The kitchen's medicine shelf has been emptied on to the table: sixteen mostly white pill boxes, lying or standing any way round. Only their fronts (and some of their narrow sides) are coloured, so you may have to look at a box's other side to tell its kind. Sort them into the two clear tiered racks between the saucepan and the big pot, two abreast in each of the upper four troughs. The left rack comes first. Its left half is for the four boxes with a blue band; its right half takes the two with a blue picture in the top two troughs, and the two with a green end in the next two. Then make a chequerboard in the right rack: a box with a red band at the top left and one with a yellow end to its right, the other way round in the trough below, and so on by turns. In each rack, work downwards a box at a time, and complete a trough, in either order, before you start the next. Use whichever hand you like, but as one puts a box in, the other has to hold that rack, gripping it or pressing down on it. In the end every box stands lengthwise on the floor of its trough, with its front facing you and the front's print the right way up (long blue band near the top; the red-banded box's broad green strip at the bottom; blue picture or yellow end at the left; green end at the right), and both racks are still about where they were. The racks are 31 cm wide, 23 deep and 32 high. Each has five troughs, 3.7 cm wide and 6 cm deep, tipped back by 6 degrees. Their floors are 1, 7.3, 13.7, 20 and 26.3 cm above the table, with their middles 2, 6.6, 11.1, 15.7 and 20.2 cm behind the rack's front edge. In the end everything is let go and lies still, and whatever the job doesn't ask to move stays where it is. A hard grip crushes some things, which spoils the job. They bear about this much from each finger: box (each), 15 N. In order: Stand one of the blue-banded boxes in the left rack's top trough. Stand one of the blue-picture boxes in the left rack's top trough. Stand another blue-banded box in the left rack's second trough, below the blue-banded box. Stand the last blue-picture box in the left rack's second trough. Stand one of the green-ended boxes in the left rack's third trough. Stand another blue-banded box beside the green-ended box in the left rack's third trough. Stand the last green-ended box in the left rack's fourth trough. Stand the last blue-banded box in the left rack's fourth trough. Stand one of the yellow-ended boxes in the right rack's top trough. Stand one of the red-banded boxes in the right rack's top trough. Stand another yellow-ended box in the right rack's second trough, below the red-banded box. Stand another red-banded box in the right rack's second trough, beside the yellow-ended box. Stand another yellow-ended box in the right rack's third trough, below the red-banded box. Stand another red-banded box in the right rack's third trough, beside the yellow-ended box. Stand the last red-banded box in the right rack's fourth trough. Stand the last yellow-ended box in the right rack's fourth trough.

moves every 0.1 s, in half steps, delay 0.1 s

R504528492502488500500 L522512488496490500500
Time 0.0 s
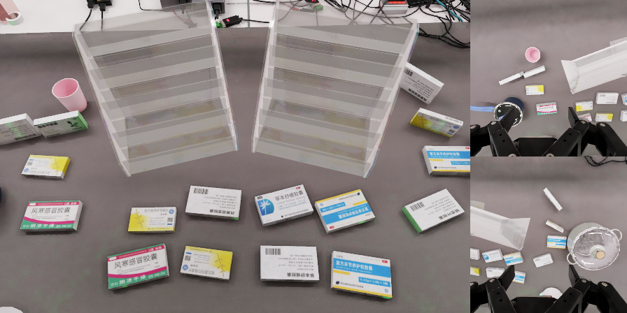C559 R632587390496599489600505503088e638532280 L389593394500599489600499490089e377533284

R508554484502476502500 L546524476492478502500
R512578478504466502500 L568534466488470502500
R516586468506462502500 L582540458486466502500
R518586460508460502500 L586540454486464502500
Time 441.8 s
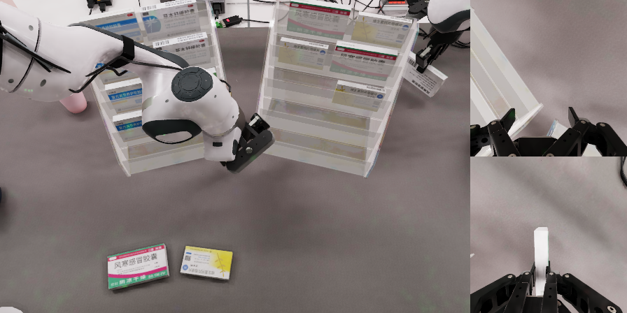C559 R633675427502600505584495555018e636555316 L508689369528594521423535446089e402564318

R460408382500542500500 L502518500
R464426384500542500500 L502518500
R470444392500542502500 L502518500
R474454402502544502500 L502518500
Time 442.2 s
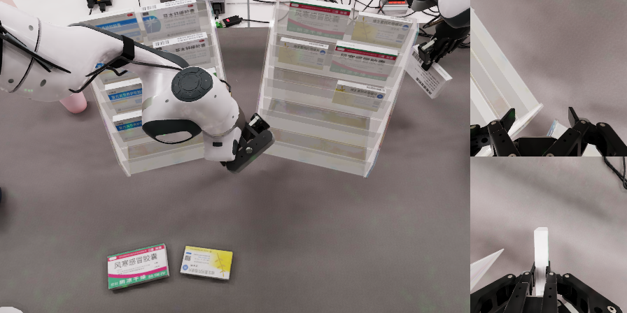C559 R627663414503600506593495538018e634544304 L508689369528594521423535446089e402564318

R474460410502544502500 L502518500
R472460414504544502500 L502518500
R470458416506542502500 L502518500
R470456416506542500500 L502518500
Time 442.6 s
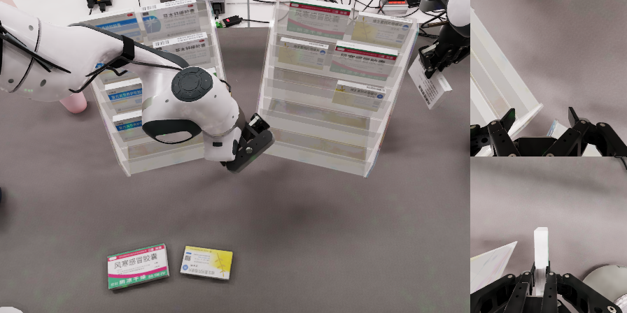C559 R622657401503600505599496515018e634537291 L508689369528594521423535446089e402564318

R472456414508542500500 L502518500
R474454416508542500500 L502518500
R476454416508540500500 L502518500
R476454416508540500500 L502518500
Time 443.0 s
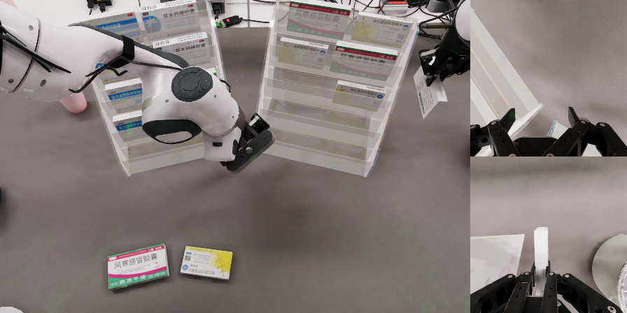C559 R616650387503600507599498488018e635531277 L508689369528594521423535446089e402564318

R474454418508540500500 L502518500
R472454418508540500500 L502518500
R470452418506542500500 L502518500
R468452418506542500500 L502518500
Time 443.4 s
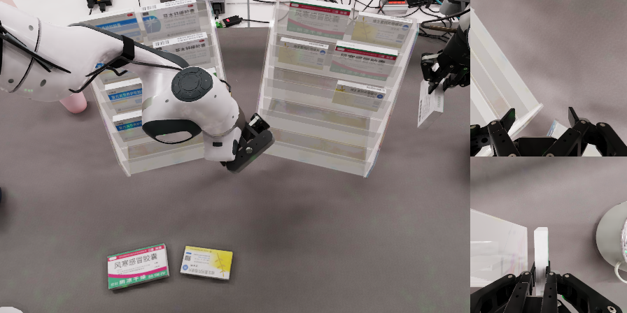C559 R611645376503599510594501466018e636529264 L508689369528594521423535446089e402564318

R462450422504542500500 L502518500
R458450426506540500500 L502518500
R448450434506540502500 L502518500
R440450442506540504500 L502518500
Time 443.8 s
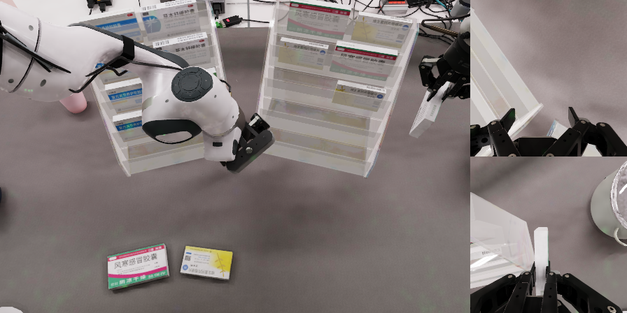C559 R604639365505599513584503446018e637529252 L508689369528594521423535446089e402564318

R428452456504542504500 L502518500
R420456468502542506500 L502518500
R410462486502542508500 L502518500
R406464504502542510500 L502518500
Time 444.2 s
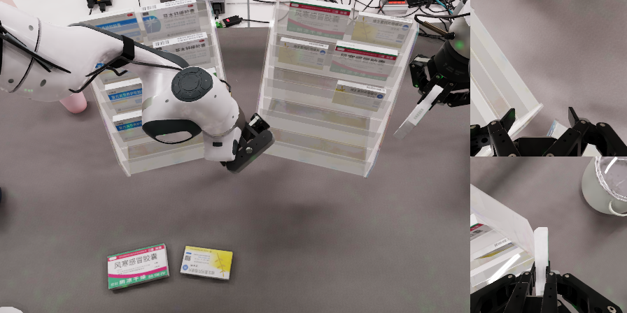C559 R594634360507599516570507429018e636529246 L508689369528594521423535446089e402564318

R404466522500542510500 L502518500
R404472536500542510500 L502518500
R404482550498544510500 L502518500
R406488562498544510500 L502518500
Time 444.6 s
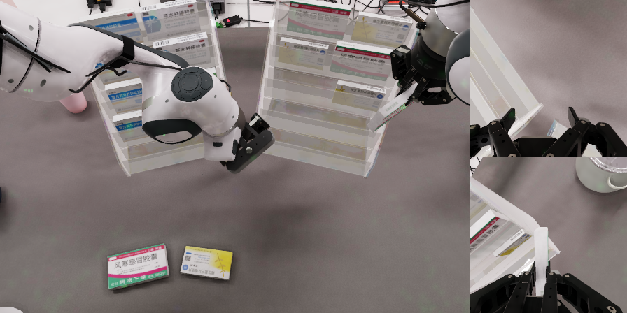C559 R582630360506598519554513417018e634529247 L508689369528594521423535446089e402564318

R410492570496542508500 L502518500
R414494576498542506500 L502518500
R416494580498542504500 L502518500
R416494580500542506500 L502518500
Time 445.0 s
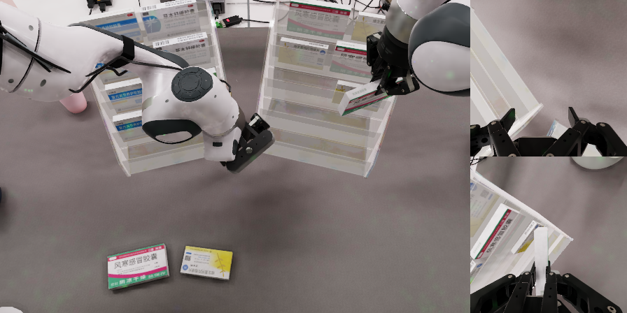C559 R568629368505598520530517406018e629529259 L508689369528594521423535446089e402564318

R416494580500542506500 L502518500
R418494580500542506500 L502518500
R418496580500542506500 L502518500
R418498580502542506500 L502518500
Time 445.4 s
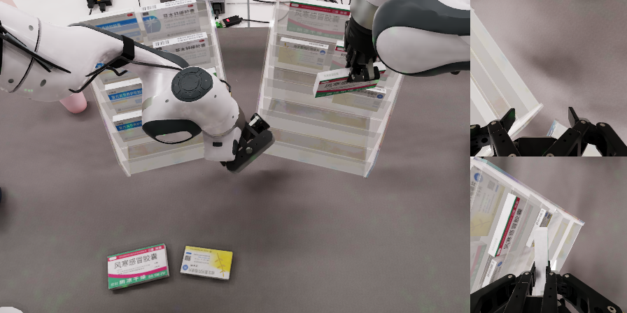C559 R558628376505598521511520403018e626531271 L508689369528594521423535446089e402564318

R438500562500528504500 L502518500
R442504556500526502500 L502518500
R448502554500524502500 L502518500
R450500552500524502500 L502518500
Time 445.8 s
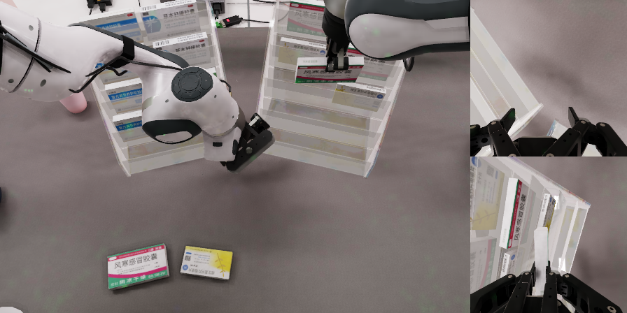C559 R550629384505598521493522403018e623534281 L508689369528594521423535446089e402564318

R460500542500518500500 L502518500
R468504540500516500500 L502518500
R474508540500516498500 L502518500
R478510538500514498500 L502518500
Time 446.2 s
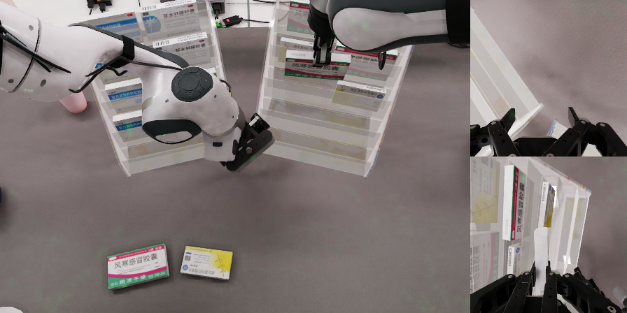C559 R544629387504598522483522404018e621536287 L508689369528594521423535446089e402564318

R480510536500512498500 L502518500
R482510534500512498500 L502518500
R484508534500510498500 L502518500
R484508534500510498500e470522526 L502518500
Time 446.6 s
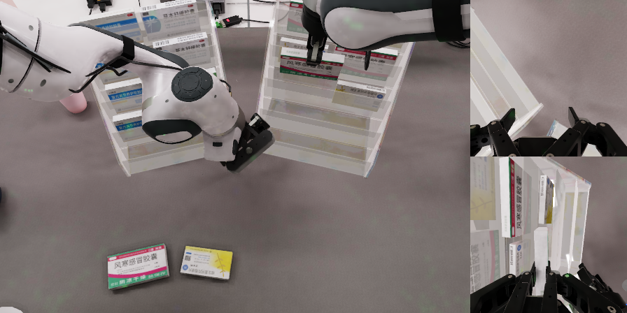C559 R542631390504597522476522405018e619538290 L508689369528594521423535446089e402564318

R484506532500510498500e468520522 L502518500
R486504526500508496500 L502518500
R482502516 L502518500
R486502512 L502518500
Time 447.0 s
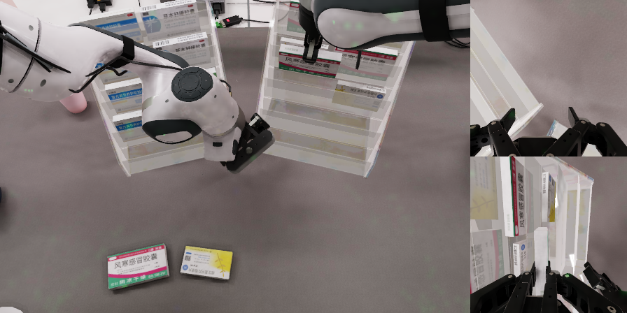C559 R541632393506597523473524407018e617539292 L508689369528594521423535446089e402564318

R490502512 L502518500
R494502512 L502518500
R494502512 L502518500
R492502510 L502518500
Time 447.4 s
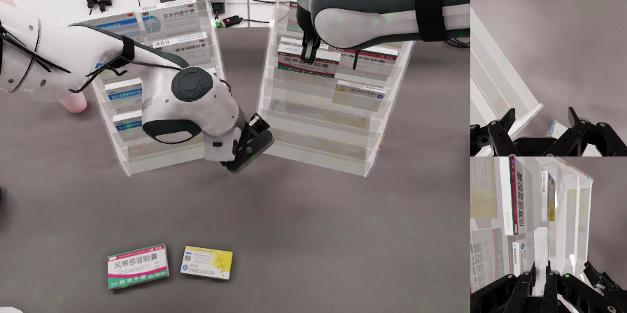C559 R541632393507597523473524407018e617540292 L508689369528594521423535446089e402564318

R490500508 L502518500
R492500504 L502518500
L502518500
L502518500
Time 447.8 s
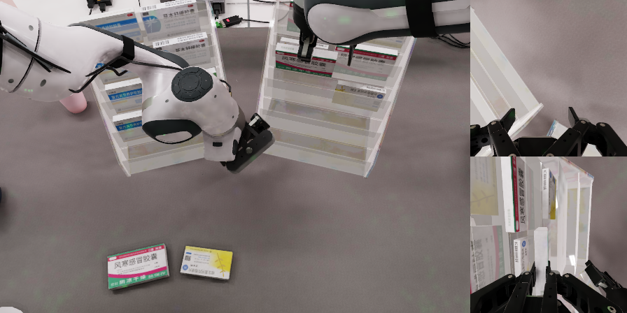C559 R539632395507597522473523407018e615541294 L508689369528594521423535446089e402564318

R502498496 L502518500
R504498496 L502518500
R504498496 L502518500
R504498496 L502518500
R504498496 L502518500
R504498496 L502518500
R504498496 L502518500
R504498496 L502518500
R504498496 L502518500
R504498496 L502518500
R504500496 L502518500
R504500496 L502518500
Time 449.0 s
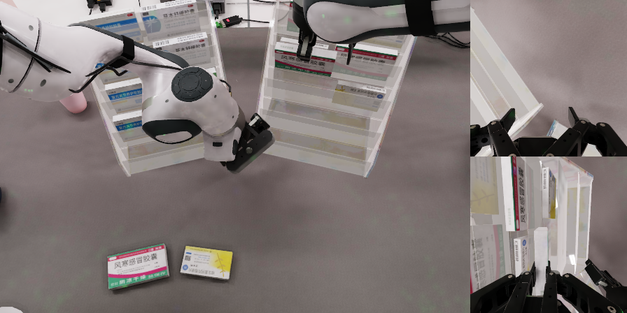C559 R539632395507597522472523407018e615541294 L508689369528594521423535446089e402564318

R504502498 L502518500
L502518500
L502518500
L502518500
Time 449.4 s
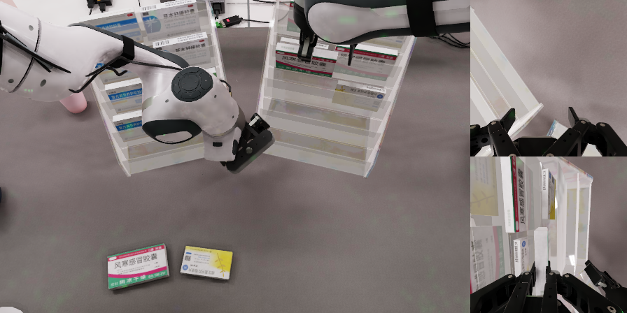C559 R540632394507597522472523407018e616541294 L508689369528594521423535446089e402564318

L502518500
L502518500
R498514500 L502518500
R498530498498498502500 L502518500
R498544498 L502518500
R496552500 L502518500
R492552504 L502518500
